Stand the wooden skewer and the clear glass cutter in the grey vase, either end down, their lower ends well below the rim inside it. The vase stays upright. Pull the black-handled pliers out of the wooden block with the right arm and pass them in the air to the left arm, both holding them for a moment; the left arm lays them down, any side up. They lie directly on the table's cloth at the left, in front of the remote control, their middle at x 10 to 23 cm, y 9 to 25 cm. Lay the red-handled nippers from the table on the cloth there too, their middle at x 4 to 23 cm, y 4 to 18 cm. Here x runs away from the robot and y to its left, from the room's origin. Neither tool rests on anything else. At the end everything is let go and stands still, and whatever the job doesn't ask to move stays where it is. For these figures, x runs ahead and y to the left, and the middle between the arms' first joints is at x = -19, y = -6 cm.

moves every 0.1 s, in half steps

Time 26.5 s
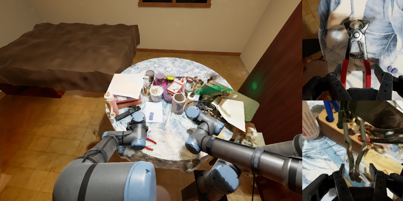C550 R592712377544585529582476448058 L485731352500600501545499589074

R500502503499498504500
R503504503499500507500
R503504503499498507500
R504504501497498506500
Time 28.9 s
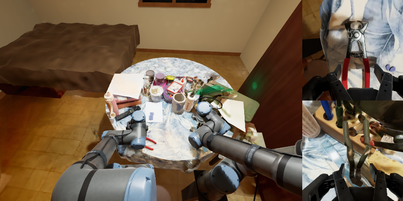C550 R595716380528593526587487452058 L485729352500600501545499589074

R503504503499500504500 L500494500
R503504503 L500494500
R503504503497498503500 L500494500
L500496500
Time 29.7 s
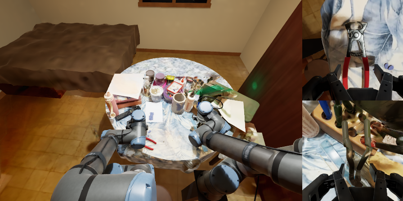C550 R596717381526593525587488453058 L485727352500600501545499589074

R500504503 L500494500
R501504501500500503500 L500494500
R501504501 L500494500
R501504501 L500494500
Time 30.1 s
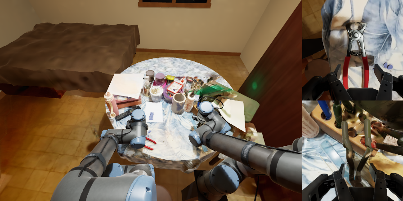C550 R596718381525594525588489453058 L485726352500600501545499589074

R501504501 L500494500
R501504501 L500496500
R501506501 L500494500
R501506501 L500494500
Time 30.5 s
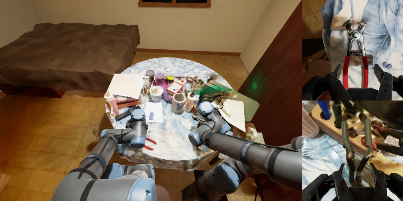C550 R596719381525594525588489453058 L485725352500600501545499589074

R501504501 L500494500
R501504501 L500494500
R501504501 L500494500
R501504501 L500494500
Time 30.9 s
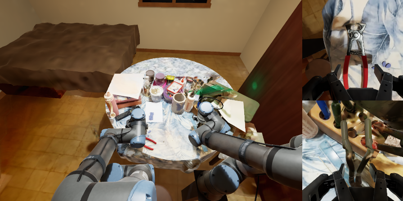C550 R597720382525594525588489453058 L485724352500600501545499589074

R500504500 L500496500
R500506500 L500494500
R500506503 L500494500
R500504503 L500494500
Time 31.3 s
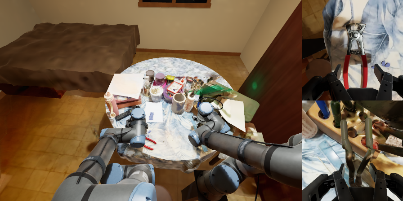C550 R597721382525594525588489453058 L485723352500600501545499589074

R501504501 L500494500
R500504503 L500494500
R500504503 L500494500
R501504501 L501496499
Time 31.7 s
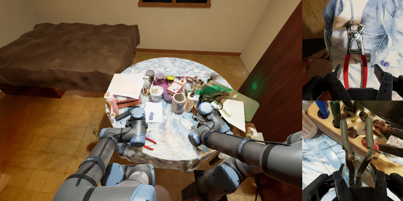C550 R597721382525594525588489453058 L485722352500600501545499589074

R500502500500500500460 L500496500
R500502500500500500460 L500498500
R500500500500500500460
R500500500500500500460
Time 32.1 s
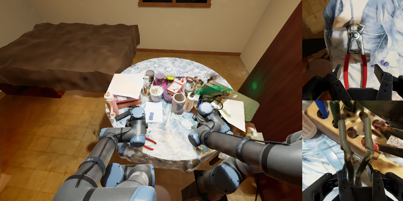C550 R597722382525594525588489453046 L485722352500600501545499589074

R500500500500500500460
R500500500500500500460
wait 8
R493488493 L506494503499498499500
R488478487 L514486505497496497500
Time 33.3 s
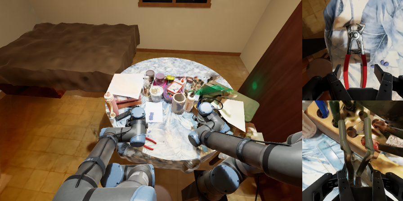C550 R597721381525594524588489453046 L486721353500600500544500590074

R482470484 L519482509498494496500
R485470487 L517482508500494497500
R487476491 L513488506
R488474489 L516486506500496497481
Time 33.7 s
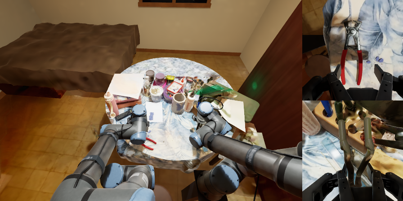C550 R594716378525594524588489453046 L488718354502600500541499591073

R484474488 L517484508498494496481
R479470487500504503490 L520480510498492496482
R477472487500506503490 L520480510498494496500
R475474489499508504490 L520480510498494496500
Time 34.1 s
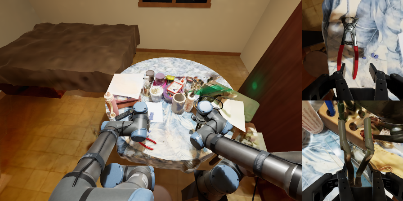C550 R591711376525594523586490451046 L492714356504600499538499593055

R475478489499508504490 L519480509498494496500
R474482493498512509490 L520480507500494497500
R471484493498514509490 L520482507500494497500
R469486496498516509490 L522482509498494496500
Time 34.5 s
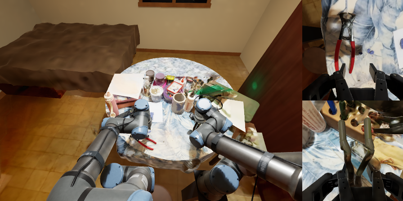C550 R586708374522595520583493445046 L495711357506600499534499594055

R469488496498516509490 L520480510498494496500
R469490499496518510490 L520480510498494496500
R467492498495520512490 L519480509498494496500
R467494498495520512490 L520482510498494496500
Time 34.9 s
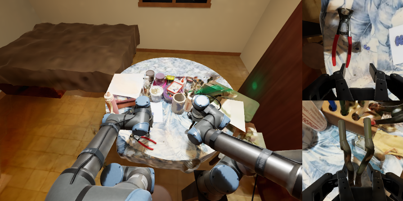C550 R580707373518597515576496435046 L499707359509600498530499595055

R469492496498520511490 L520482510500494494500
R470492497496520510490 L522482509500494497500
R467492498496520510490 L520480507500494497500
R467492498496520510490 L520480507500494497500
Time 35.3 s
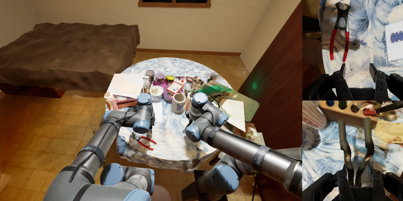C550 R575706372513599511567499426046 L503704361511599499527498596055

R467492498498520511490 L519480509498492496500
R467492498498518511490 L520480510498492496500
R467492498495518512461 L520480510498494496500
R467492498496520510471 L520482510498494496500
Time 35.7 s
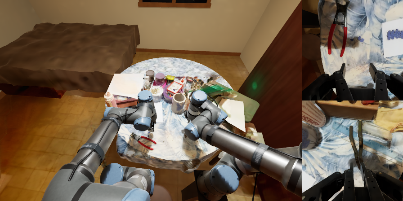C550 R569705372507599507558502419011 L506700362514599498522498597055

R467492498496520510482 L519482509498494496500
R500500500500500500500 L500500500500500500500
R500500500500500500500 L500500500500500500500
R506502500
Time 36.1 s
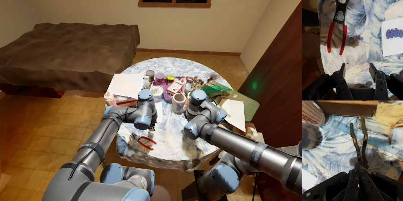C550 R567704372506600506555502416000 L507699363514599498521499598055

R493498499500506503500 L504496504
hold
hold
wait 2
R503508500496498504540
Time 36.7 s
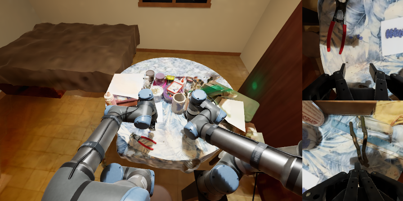C550 R567704371505600506554503416001 L507699363515599498521499598055

R505518497493496507540
R508528497491496510540
R510528495491496510537
R510528495491496510523
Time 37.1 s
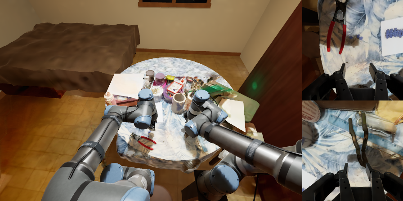C550 R568709371498600501556502417047 L507699363515599498521499598055

R510526495491496510510
R505520497493496507500
R507518498495498506500
R505518497495496506500
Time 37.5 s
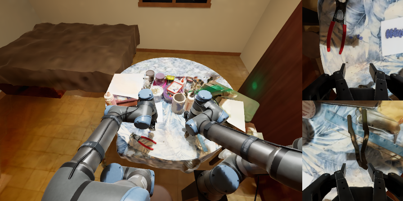C550 R569712371493600497558501418052 L507699363515599498521499598055

R508518497493498507500
R505518497493496507500
R505516497495498506500
R505516497495498506500
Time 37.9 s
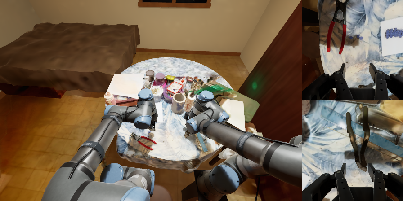C550 R570715370489599493559501420052 L507699363515599498521499598055

R505514497496498504500
R504514498496498504500
R504512498
R504510498495498503500
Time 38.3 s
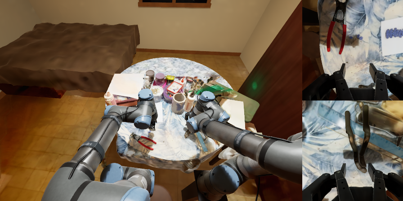C550 R571717370486599491560501420052 L507699363515599498521499598055

R504510498
R503510497496498504500
R503508497
R503506497
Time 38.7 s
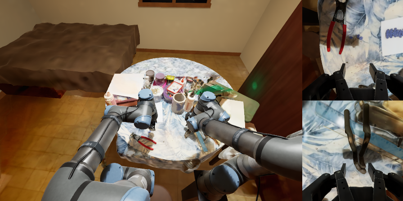C550 R571718370484598489561501421052 L507699363515599498521499598055

R503506500497500500500
R503506500
R503506500497500503500
R503506497
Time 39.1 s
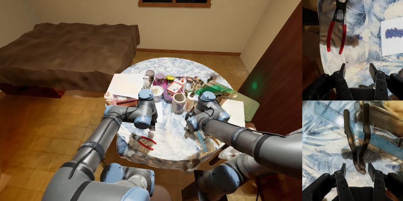C550 R571719370483598488561501421052 L507699363515599498521499598055

R503508497497498503500
R503508497
R503506500497498503500
R503506500
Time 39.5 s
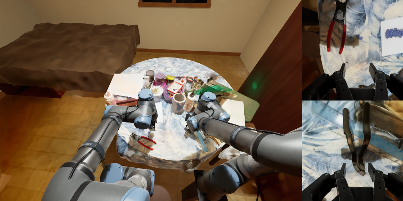C550 R572720369482597486562501422052 L507699363515599498521499598055

R503506500497500503500
R501506499
R501504499
hold
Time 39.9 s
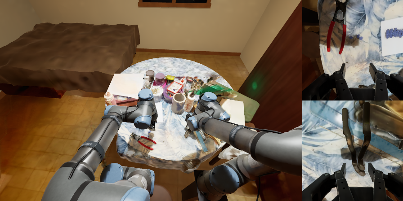C550 R572721369481597486562501422052 L507699363515599498521499598055

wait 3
R501508499499498501500
R501514499
R500518500
R500518500
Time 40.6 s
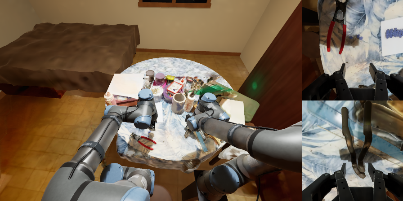C550 R572723369481597485563500422052 L507699363515599498521499598055

R500512500
R500510497499500501500
R501510499
R501512499
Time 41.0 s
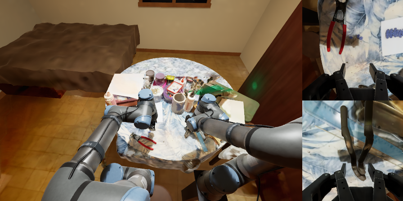C550 R572725369480597484563500422052 L507699363515599498521499598055

R500512500499498501500
R499510499
R500510500
R500506500
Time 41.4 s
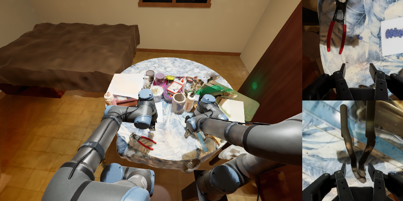C550 R572727369479596484563500423052 L507699363515599498521499598055

R500508500
R500508500
R500508500
R501506499
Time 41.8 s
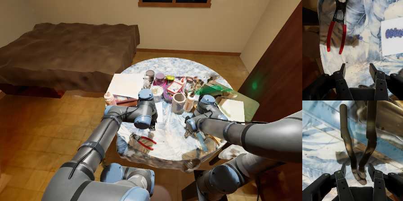C550 R572728369479596484563500423052 L507699363515599498521499598055

R501506499499500501500
R500506500
R500506500
R499504501
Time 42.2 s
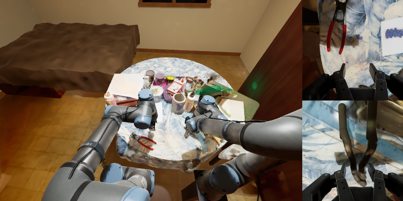C550 R572729369479596483563500423052 L507699363515599498521499598055

R500504500
R500506497
R500506497
R500506500
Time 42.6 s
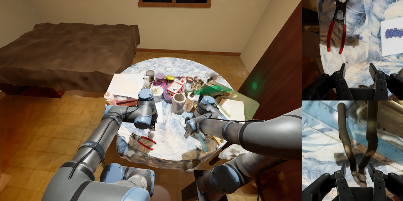C550 R572730369479596483563500423052 L507699363515599498521499598055

R500504500499498501500
R500504500499498501460
R500500500499500501460
R499500501500500500460
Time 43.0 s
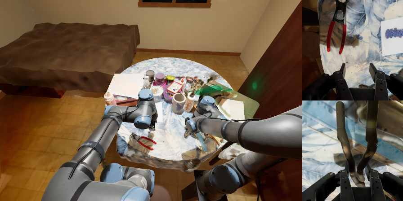C550 R572731369478596482564500423038 L507699363515599498521499598055

R499498501500500500462
R499500501500500500462
R500500500500500500462
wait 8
R496488499 L503500503500498497500
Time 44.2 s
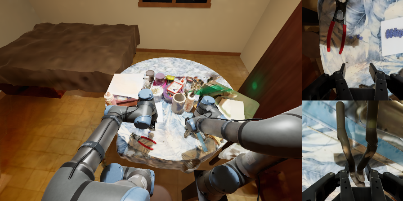C550 R572731369478596482564500423038 L507699363515599498521499598055

R494478497 L505500507
R491470498 L505502510500494494500
R491470498 L505502510500494494500
R489470498 L506502511500494494500
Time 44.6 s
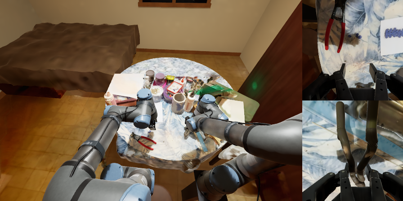C550 R571726368478596482564500423038 L508699365518598498518498598055

R489472498500502500490 L506502511501496496500
R484476499500504500490 L506502511501496496500
R483478501500506500490 L505500510500494494500
R479482503500508500490 L505502510498494496500
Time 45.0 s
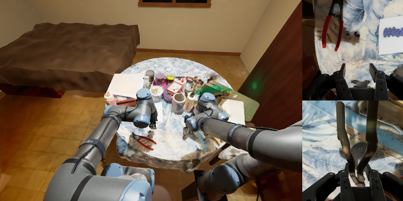C550 R568722368478596483562500421038 L509699366521598499515498599055

R478484504500508500490 L505502510500494494500
R473488506500510500490 L505502512500496494500
R472490507500512500490 L505502510500496494500
R469494507500514500490 L505502510500496494500
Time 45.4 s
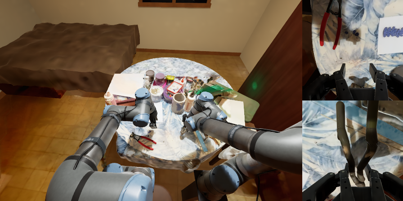C550 R564720369477596484556500417038 L510700368524597499512498599055

R468494509500514500490 L506500511501494496500
R468494509500514500490 L506502511500494494500
R468494509500514500490 L505502510500494494500
R469496507500514500490 L505500510500496494500
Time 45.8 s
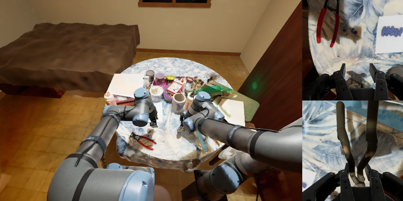C550 R558719370476596487549500413038 L511700370527596500508498600055

R468496509500514500490 L505502510501494496500
R469496507500514500490 L506502511501494496500
R468496509500514500490 L506502511500494494500
R469496507500514500490 L505502510498496496500
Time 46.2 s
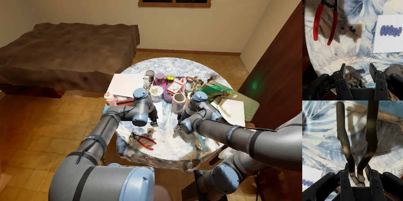C550 R552718371475596489541500409038 L512701372530595501505498600055

R471496509500514500490 L505502510498496496500
R471496509500514500490 L505500512501496496500
R469496510500514500490 L505500512500494494500
R468496509500514500490 L506500511500494494500
